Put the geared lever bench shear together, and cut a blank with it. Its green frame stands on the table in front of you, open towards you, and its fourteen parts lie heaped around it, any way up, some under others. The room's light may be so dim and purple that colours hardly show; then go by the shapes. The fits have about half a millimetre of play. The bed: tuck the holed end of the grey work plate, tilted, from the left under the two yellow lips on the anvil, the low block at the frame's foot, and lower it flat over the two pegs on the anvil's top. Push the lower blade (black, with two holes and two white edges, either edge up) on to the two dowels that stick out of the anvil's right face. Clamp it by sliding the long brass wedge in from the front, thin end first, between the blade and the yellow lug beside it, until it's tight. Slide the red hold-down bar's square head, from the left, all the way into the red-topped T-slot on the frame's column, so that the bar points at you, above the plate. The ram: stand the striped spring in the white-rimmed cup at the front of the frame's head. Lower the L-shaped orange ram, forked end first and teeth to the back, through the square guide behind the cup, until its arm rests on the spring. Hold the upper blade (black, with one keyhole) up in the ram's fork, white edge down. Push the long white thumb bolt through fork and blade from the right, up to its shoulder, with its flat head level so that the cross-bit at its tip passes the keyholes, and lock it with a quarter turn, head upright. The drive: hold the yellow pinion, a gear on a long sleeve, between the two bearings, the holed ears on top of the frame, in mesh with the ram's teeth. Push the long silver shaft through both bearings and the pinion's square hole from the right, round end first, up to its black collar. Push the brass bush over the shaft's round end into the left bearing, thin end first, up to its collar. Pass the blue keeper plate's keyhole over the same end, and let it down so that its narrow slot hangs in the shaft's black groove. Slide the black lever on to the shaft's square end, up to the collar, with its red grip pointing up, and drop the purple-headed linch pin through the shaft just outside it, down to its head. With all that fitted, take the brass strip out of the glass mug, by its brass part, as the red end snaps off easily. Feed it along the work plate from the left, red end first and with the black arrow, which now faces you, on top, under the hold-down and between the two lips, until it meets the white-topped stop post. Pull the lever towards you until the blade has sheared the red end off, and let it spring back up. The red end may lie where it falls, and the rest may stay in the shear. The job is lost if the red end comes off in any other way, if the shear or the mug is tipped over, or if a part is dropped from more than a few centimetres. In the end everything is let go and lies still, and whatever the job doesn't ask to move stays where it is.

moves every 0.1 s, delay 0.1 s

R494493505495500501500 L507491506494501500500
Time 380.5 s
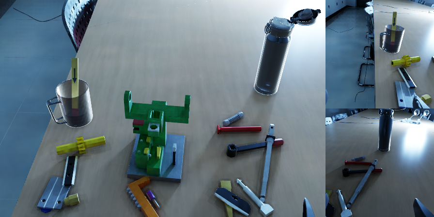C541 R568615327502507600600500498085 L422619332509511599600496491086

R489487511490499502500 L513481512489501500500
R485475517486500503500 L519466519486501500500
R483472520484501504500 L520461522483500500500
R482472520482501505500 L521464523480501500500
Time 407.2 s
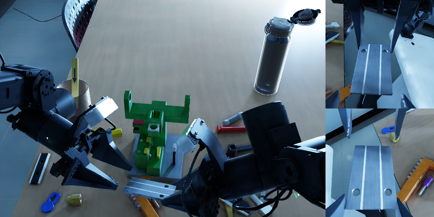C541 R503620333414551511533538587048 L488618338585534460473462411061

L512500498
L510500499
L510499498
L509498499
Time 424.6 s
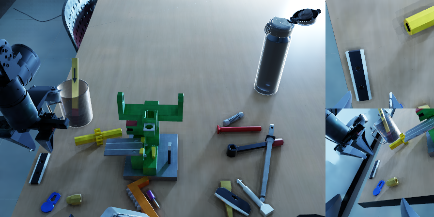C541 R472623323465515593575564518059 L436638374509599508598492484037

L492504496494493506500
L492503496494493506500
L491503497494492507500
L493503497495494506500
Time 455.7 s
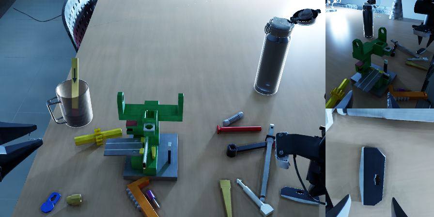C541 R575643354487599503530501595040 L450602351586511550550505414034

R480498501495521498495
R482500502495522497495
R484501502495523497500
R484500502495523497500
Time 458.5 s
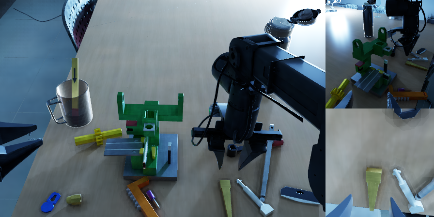C541 R536639361495599487600505498036 L450602351586511550550505414034

hold
R501502500
R501501500
hold
hold
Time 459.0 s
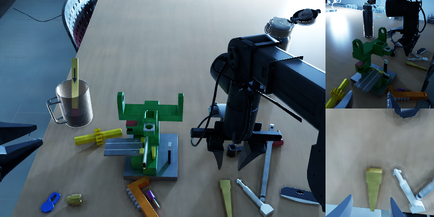C541 R536639361496599487600504498036 L450602351586511550550505414034

hold
hold
R499510499500500498500
R499518498500500497500
R498517499
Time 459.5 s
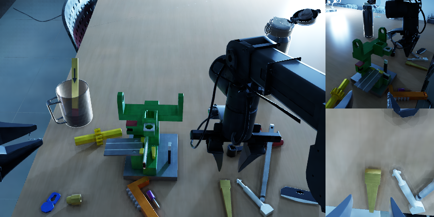C541 R536641360498599486600502498036 L450602351586511550550505414034

R499514501501501498500
R500513501
R499513500
R499511501
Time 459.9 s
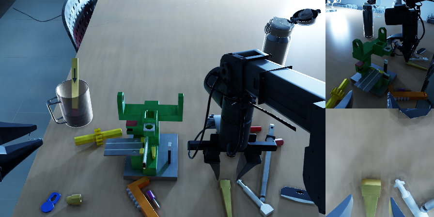C541 R535647360500599486600500498036 L450602351586511550550505414034

R500507501
R500506500
R500507500
R500508500
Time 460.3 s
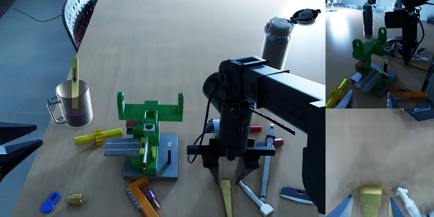C541 R535649359500599486600500497036 L450602351586511550550505414034

R500508500
R500505500
R500503501
R500501501500500499464
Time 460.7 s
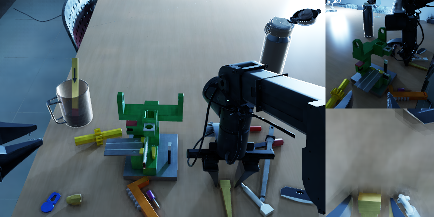C541 R535651359500599487600500497036 L450602351586511550550505414034

R500501500500500499464
R500501500500500499478
R501501500500500500480
R501501500500500500480
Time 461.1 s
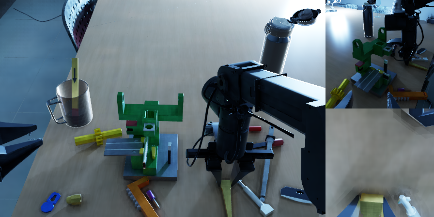C541 R535651360500599487600499497021 L450602351586511550550505414034

R501501500500500500480
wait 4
R500488500
R500476499
R498462489500495500490
R496455478500490501490
R492453467501483502490
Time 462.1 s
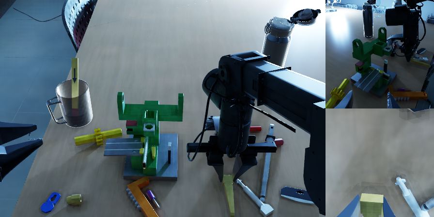C541 R535641357501599487600499502021 L450602351586511550550505414034

R490457462502479502490
R489463462502478502490
R489466466502477502490
R491470470502477501490
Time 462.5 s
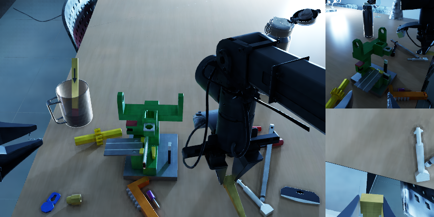C541 R531627343502599490596501528021 L450602351586511550550505414034

R491473472502477501490
R491477475502477501490
R491479477501477501490
R491482481501477501490
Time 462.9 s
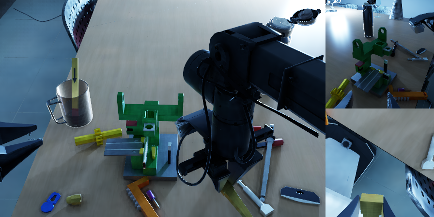C541 R527620335503600493586501551021 L450602351586511550550505414034

R491484483502477501490
R490486486502477501490
R490488488502477501490
R491492491502476501490
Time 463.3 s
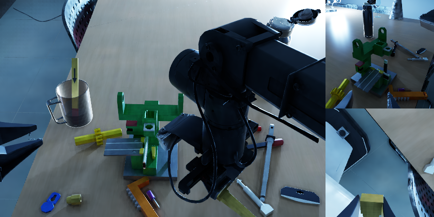C541 R523616330505600495569500573021 L450602351586511550550505414034

R491493493502476501490
R490495495502477501490
R489497497502477501490
R489499500503477501490
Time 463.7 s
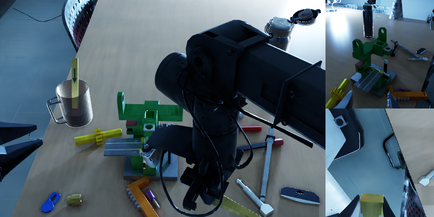C541 R519614327505600498542500591021 L450602351586511550550505414034

R490501501503476501490
R490504503502476501490
R489505504502476501490
R489507506502476500490
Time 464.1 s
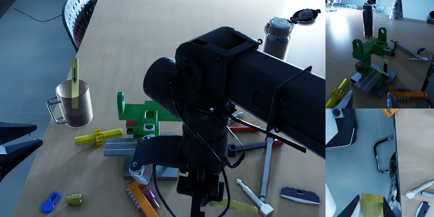C541 R516616328505600501519498598021 L450602351586511550550505414034

R489508506502476500490
R489509508502476500490
R489510508502476500490
R489511509502476499490
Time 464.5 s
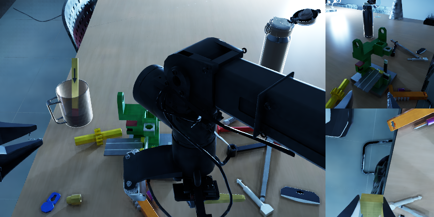C541 R512620331505600504487496599021 L450602351586511550550505414034

R488511509502476499490
R488512510503476500490
R489512511503476500490
R489512511502477499490
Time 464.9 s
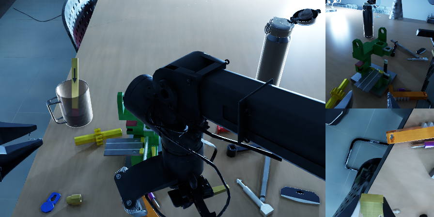C541 R509625334505600507462495593021 L450602351586511550550505414034

R488512511502476499490
R488511510502476499490
R488510511503476499490
R489511510503476499490
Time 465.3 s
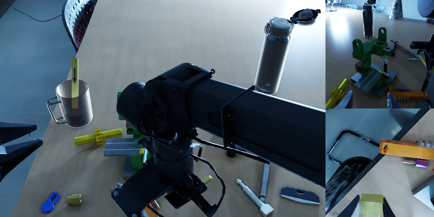C541 R505631338504599510435495576021 L450602351586511550550505414034

R489512509503476499490
R489510509503476499490
R488510508503476498490
R489508507502476498490
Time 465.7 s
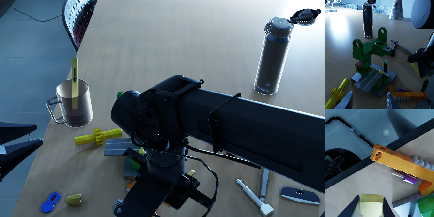C541 R502636341503599513416495555021 L450602351586511550550505414034

R489508506502477498490
R490505505502479499490
R490504504503481499490
R492502502503483499490
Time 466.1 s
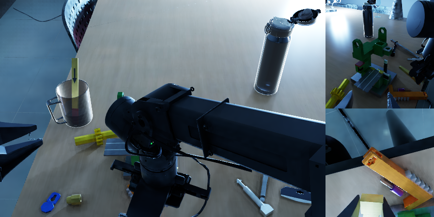C541 R499639342502599515406496534021 L450602351586511550550505414034

R493502501502486499490
R494500501502487499490
R494500501502488499490
R494499500502489499490
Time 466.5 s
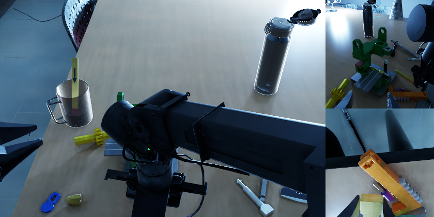C541 R498641342501599517402498518021 L450602351586511550550505414034

R494499500502489499490
R494499499502490499490
R494499500501490499490
R495499502501491499490
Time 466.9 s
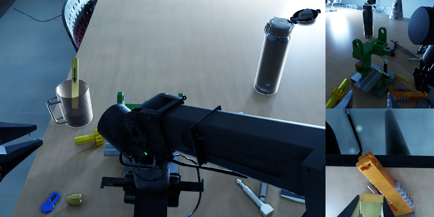C541 R496641341500598518400500504021 L450602351586511550550505414034

R495499504502492500490
R496498508502495500490
R496499510501497501490
R498500510
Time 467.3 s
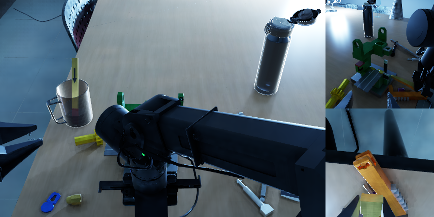C541 R495642342500598519400500498021 L450602351586511550550505414034

R498499509
R497499509
R497500509
R498500505
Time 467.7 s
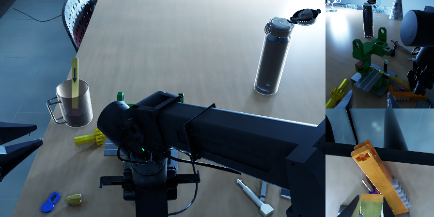C541 R495643346500598519400500498021 L450602351586511550550505414034

R498499502
hold
hold
hold
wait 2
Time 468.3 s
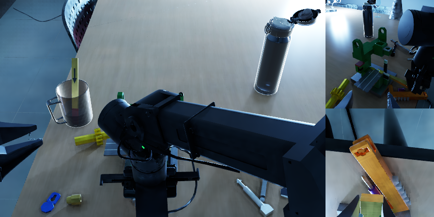C541 R495643347500598519400500497021 L450602351586511550550505414034

hold
hold
hold
hold
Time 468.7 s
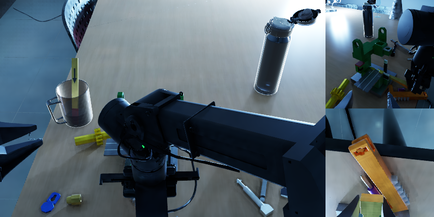C541 R495643347499598519400500497021 L450602351586511550550505414034

hold
R500499503499500499490
R500499505498500499490
R501498507497500499490
R501498507497500499490
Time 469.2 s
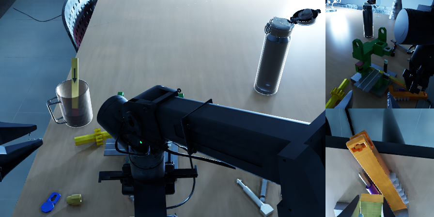C541 R494642348499599516400500497021 L450602351586511550550505414034

R501499507497500498490
R501499506497500498490
R502499506497500499490
R502499507
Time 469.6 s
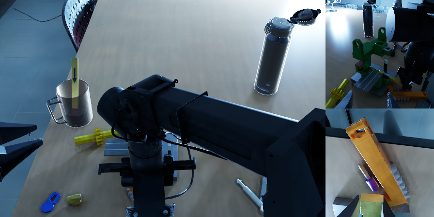C541 R494642351500599513400501497021 L450602351586511550550505414034

R502499506498500499490
R502500506
R501500506
R501501506
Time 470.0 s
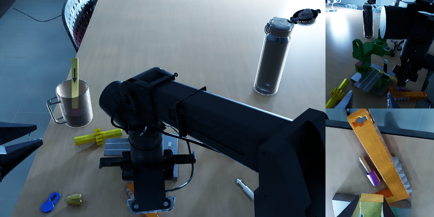C541 R494641354501599511400501497021 L450602351586511550550505414034

R502501506
R502501507
R501501506
R501501506
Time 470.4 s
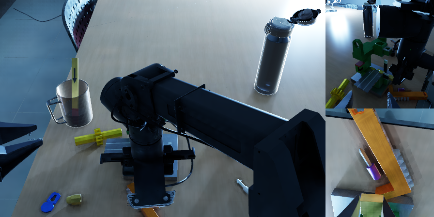C541 R494641356501599511400501497021 L450602351586511550550505414034

R501501507
R501501506
R501501504
R501501503
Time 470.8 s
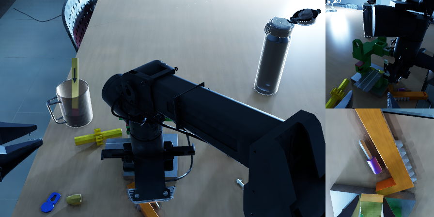C541 R494641358501599511400501497021 L450602351586511550550505414034

R501501504
R501501504
R501501505
R500501505
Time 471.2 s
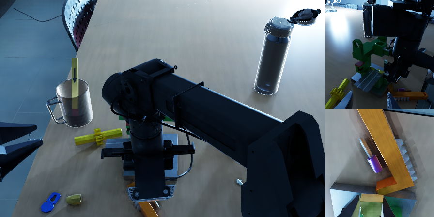C541 R494641358501599510400502497021 L450602351586511550550505414034

R499501506
R499501507
R500502507
R500502507
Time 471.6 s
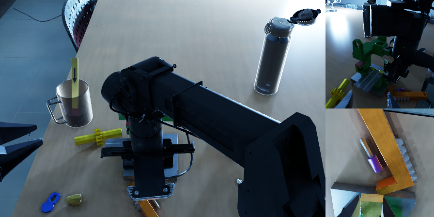C541 R494641358502600509400502497021 L450602351586511550550505414034

R499502507
R499502507
R500502507
R499502507
R499502507
R499502507
R501501504502500500490
R503501501500500499490
R503501501
R503500501
R502501501500500499514
R502501501500500499509
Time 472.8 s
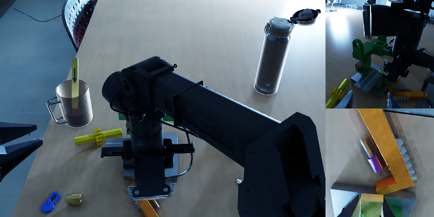C541 R494641358501600508400502497021 L450602351586511550550505414034

R503501501501500499507
R502499500
R501497499
R500496499
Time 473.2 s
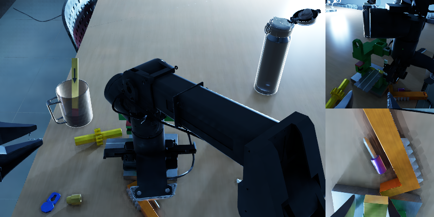C541 R495642359502600509400503497029 L450602351586511550550505414034

R499489498 L505498496496502497500
R498483496500500501500 L511495492492503494500
R500476496 L518492488488506491500
R503474496 L521491486485507489500
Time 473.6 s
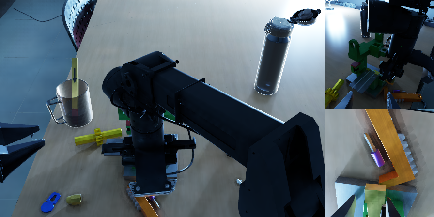C541 R495638359502599510400502496029 L453601349587511548548498413034

R509478497499502501500 L522490486483507488500
R516487497498504500500 L522489486483507488500
R519489499499505501500 L521489486483507488500
R520487501500506501500 L521489486484507488500
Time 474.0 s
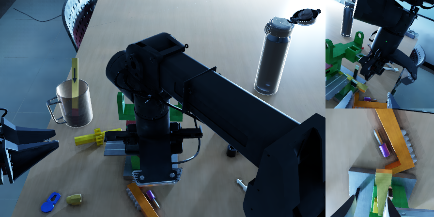C541 R498630358501600510400502498029 L461598344592507539539474412034

R520486502501507502500 L521489486484507488500
R521487502501507502500 L521489487483507488500
R525485504501508503500 L521489487483507488500
R528483506502510504500 L521489487483507488500
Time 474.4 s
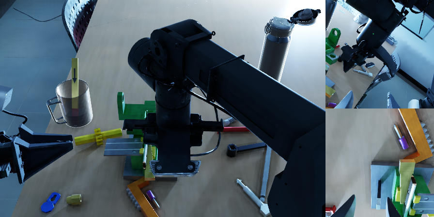C541 R508624359501599511400500508029 L470594338596499528523448418034

R530483507502511504491 L518490490485505489500
R531483508503513504491 L516491492487504490500
R530484508502512504495 L514491493489503492500
R529484508502513505500 L511492494491503493500
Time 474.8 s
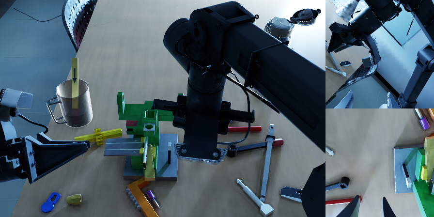C541 R520616362499599515403495523021 L476592334597492521510432428034

R531485509502514506500 L509494495492502494500
R529487508502514505500 L507495497493502495500
R529488510503515505500 L504496499496501497500
R530489512503516506500 L502497500
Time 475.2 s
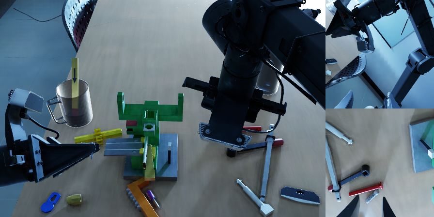C541 R532611366497598519409489539021 L479590332598489519504425434034

R522492509503513505500 L501498501
R522494511504514506500 L500498501
R523495514504517507500 L500498501
R525497519505520508500 L500498501
